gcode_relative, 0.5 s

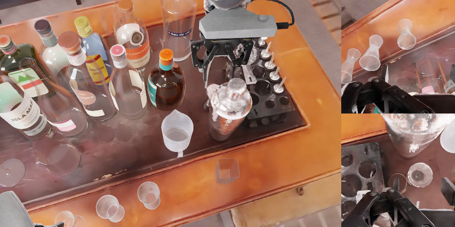R 495 -227 125, -42 10 -90, 25 97 -1, 62. L 273 208 190, 26 -14 -96, 48 88 0, 87. Camera 153 -3 761, 40 -12 -91, -29 -96 0

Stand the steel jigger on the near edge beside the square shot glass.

T1 G91 G1 X-15.5 Y8.4 Z-33.4 A0.0 B0.0 C0.0 S62.5
T2 G91 G1 X0.0 Y0.0 Z0.0 A0.0 B0.0 C0.0 S87.6
